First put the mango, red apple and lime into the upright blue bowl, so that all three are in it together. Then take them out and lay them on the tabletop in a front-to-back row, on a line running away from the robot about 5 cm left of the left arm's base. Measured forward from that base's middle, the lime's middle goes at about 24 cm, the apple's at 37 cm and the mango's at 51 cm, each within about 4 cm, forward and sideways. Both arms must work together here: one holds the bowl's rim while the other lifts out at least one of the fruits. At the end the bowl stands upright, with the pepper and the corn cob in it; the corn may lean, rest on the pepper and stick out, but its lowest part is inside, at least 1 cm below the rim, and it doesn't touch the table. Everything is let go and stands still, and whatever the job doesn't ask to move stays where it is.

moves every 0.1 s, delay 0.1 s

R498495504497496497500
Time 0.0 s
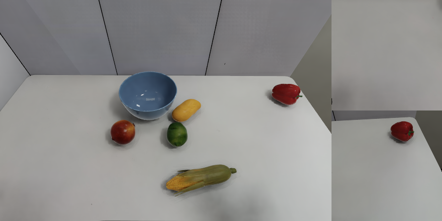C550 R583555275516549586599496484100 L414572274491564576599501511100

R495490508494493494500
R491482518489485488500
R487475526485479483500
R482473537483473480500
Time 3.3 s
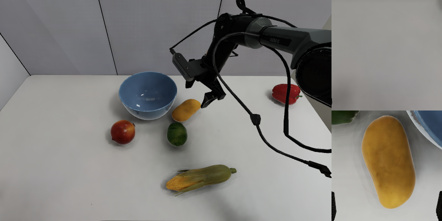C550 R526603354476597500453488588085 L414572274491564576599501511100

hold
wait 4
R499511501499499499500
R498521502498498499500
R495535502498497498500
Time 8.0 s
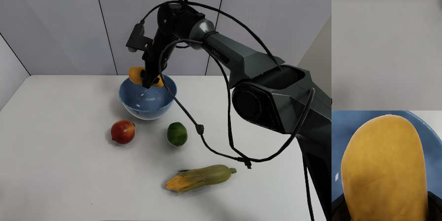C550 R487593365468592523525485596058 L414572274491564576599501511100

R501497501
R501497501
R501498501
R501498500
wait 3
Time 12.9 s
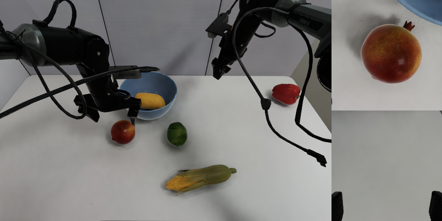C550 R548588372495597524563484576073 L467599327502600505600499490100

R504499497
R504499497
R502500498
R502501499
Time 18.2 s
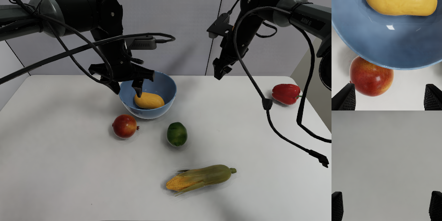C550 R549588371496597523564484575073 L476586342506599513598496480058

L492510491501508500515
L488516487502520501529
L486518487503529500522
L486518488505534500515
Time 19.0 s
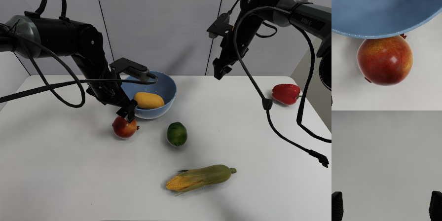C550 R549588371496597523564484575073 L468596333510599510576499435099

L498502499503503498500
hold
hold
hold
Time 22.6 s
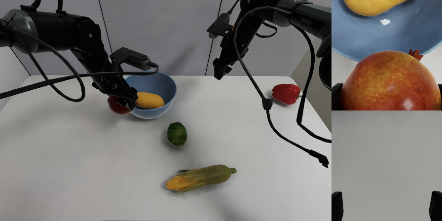C550 R549588371496597523564484575073 L471592340515597519579500438076

L540484564510488493490
L540488565510489492490
L534489554508492494490
L527489543506495496490
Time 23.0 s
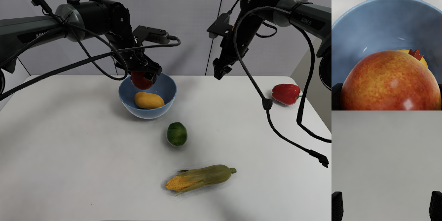C550 R549588371496597523564484575073 L486589366519592534587500451076

L518489526503498498490
L511488515
L506488505
L503487500
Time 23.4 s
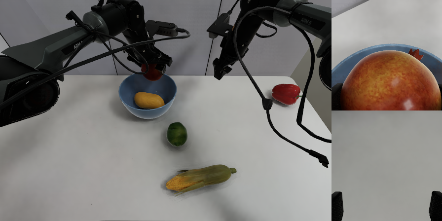C550 R549588371496597523564484575073 L491590376519591537589500453076

L502487498
L502487499
L502487499
L502486499
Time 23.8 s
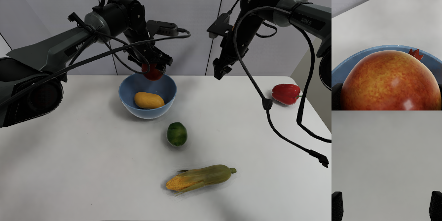C550 R549588371496597523564484575073 L492590377519591537589500454076

L502488498
L502490499
L501492499
L500496500
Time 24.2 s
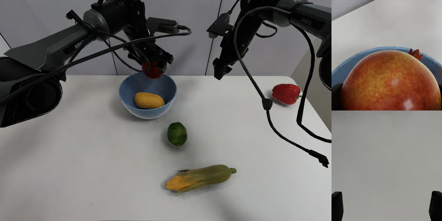C550 R549588371496597523564484575073 L492588377520591537588500453076

hold
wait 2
L499510499498501501490
L498519499497503501490
L498532499495505501490
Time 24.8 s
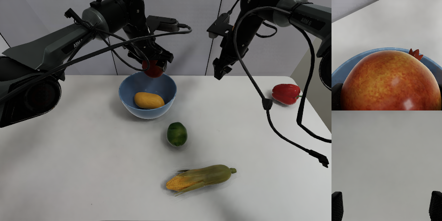C550 R549588371496597523564484575073 L492587376520590538588500453076

L498543500494506501490
L499544502496504500490
L499540503498502500490
L500529503
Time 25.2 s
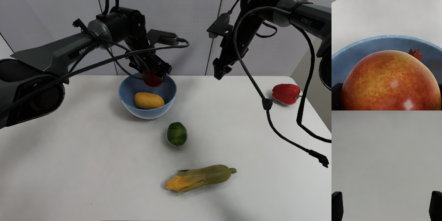C550 R549588371496597523564484575073 L491598375520593532586499449076

L501521504
L501513503
L501509503
L500507502500501499514
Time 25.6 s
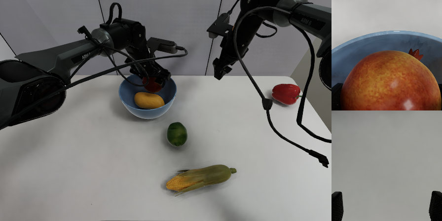C550 R549588371496597523564484575073 L491603376520593532586499449076

L500507502500501499514
L500507502500500499510
L500507501
L500506501
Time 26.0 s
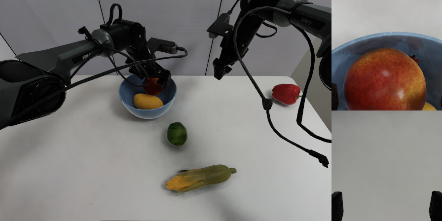C550 R549588371496597523564484575073 L492604376521592532586499448088

L500505500
L498495497
L496486495
R493502493 L493469490
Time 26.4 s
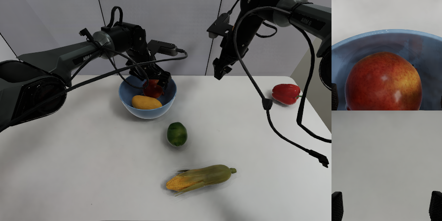C550 R549588371496597523564484575073 L492605375521593531586498448089

R487504486499499501500 L490455486
R475508474498506503509 L471453486499496501500
R464510465496513505509 L452457488497493502500
R456512458494524506511 L433473495495488503500
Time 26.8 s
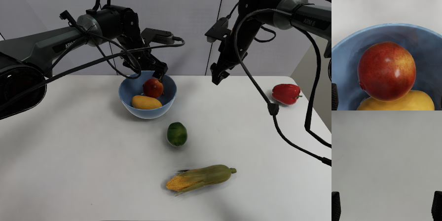C550 R545589365496598521567487573079 L487593372521592532586498450089

R455513456492532507507 L422485501494485504500
R456513456492536506509 L419495504494483504500
R458513456491538505507 L419499504493483504500
R458513455492538503500 L419499504493482503500
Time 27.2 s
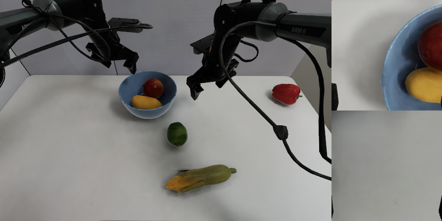C550 R531593350496599513588497547091 L462588374513595530594498465089

R458513453492537502500 L419498504493482503500
R460513453493529500500 L426497503495483503500
R462513455494520499500 L433495504496485502500
R471510465496509499500 L450496502498488502500
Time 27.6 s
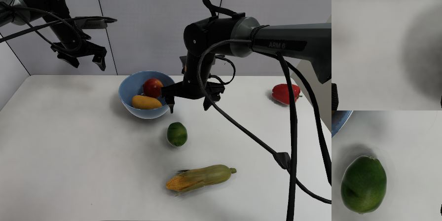C550 R517597336498600506599501510093 L436588376506596526599498484089

R479508474498502499500 L465496500498492502500
R489505485 L482498498498495502500
R495503493 L492498498498498501500
R498501498 L497499498
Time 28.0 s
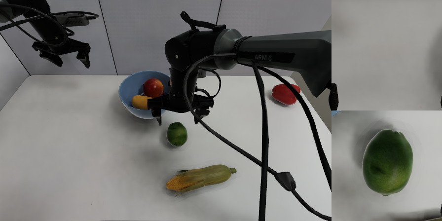C550 R511600328499600503600500506093 L425587377503597525600499493089

R499501499 L498499498
R499501499 L498499497
R499501499 L498499497
R498501499 L498499498
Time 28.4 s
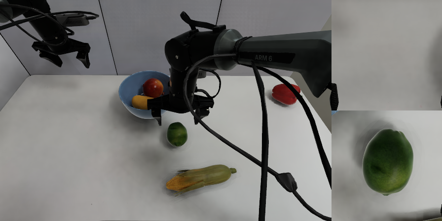C550 R511600327499600503600500506093 L425587377503597525600499493089

L499499499
hold
hold
hold
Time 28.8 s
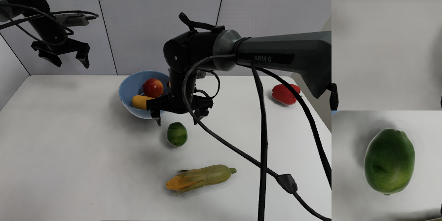C550 R511600327500600504600500506093 L425587376502597524600499493089

hold
R501511502500502499500
R502521505500504499500
R502536506499506499500
R502547506499507499500
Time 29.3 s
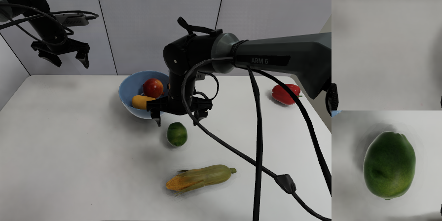C550 R510603328500600504600500504093 L425587376502597524600499493089

R502547504499505500500
R503542504499503500500
R502530504
R502521504
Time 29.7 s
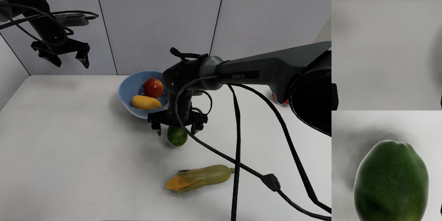C550 R510617328500600504600500500093 L425587376502597524600499493089

R502513503
R503508502
R504506501499501499460
R504505501499501499460
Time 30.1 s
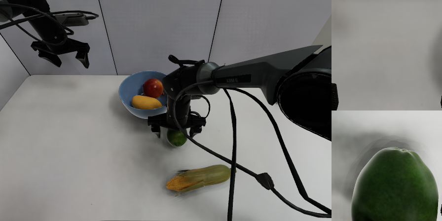C550 R510620329500600504600500500086 L425587376502597524600499493089

R504504501499501499466
R504504500499501499479
R504504500499501499479
R503504500499501499479
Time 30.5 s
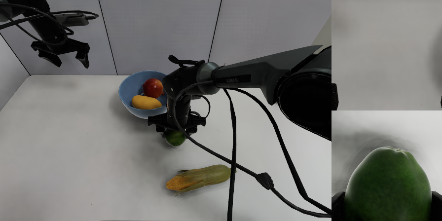C550 R510620329500600504600500499067 L425587376502597524600499493089

R503495500
R503486500
R502470500501498500490
R499454501502496501490
R492436507507487505490
R487426511512478507490
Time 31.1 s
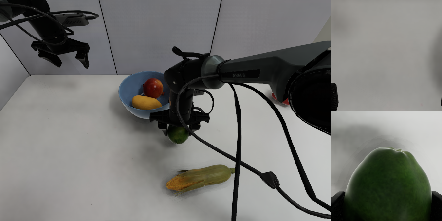C550 R512614329501600504600499500067 L425587376502597524600499493089

R477429521516470508490
R469435528518466508490
R460453538520464506490
R455468543522464505490
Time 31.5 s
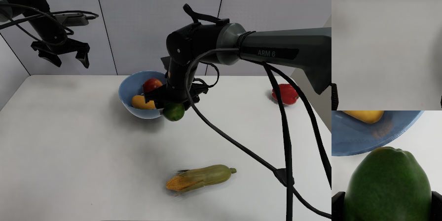C550 R506594337490598518595504531067 L425587376502597524600499493089

R449483547524464504490
R446493549525464503490
R444494551525467502490
R443491552525470502490
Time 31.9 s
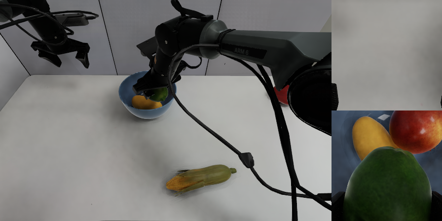C550 R492592353478592533576495564067 L425587376502597524600499493089

R450485543519478502490
R458480533513486502490
R470479519507492502490
R480480507503496502490
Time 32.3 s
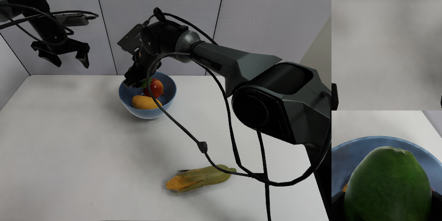C550 R479593369469584544560481578067 L425587376502597524600499493089

R486484499501497502490
R489486496501497503490
R490487495501497503490
R490487495501498503490
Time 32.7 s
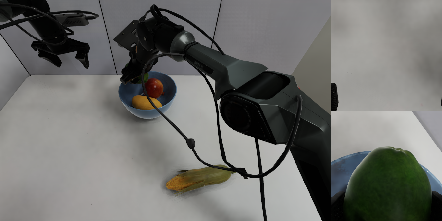C550 R477592371469584544559481578067 L425587376502597524600499493089

R491487495501498503490
R491487495501498503490
R492488496
R494488497
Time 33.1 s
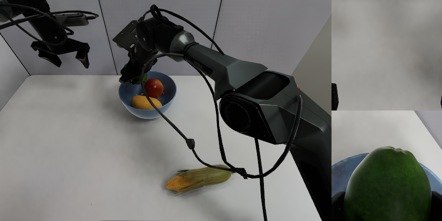C550 R476592370468584543558482579067 L425587376502597524600499493089

R496490499
R499493500
R500497500
hold
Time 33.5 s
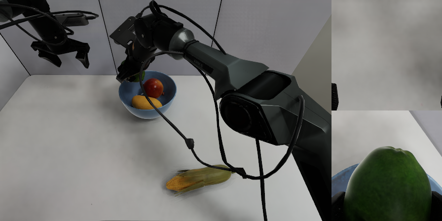C550 R474589370466583544558481579067 L425587376502597524600499493089

hold
hold
R499509500499501499490
R498516499
R498527499497501498490
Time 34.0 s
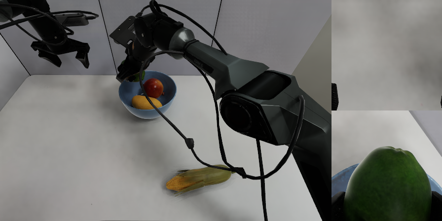C550 R474589370466583544558481579067 L425587376502597524600499493089

R498538499497501497490
R499540500497501498490
R499537501
R500528501
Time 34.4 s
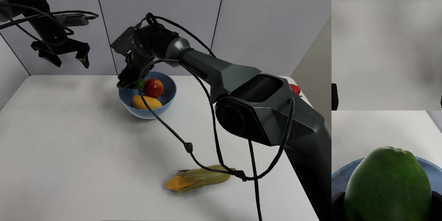C550 R474596369467585542558483580067 L425587376502597524600499493089

R500522502
R500515502
R501512502
R501511501500501499514
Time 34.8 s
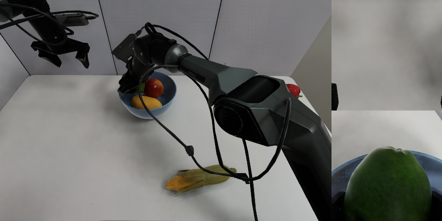C550 R473601369467585542558483580067 L425587376502597524600499493089

R502511501500501499511
R502511501500501499507
R502511500
R501508501
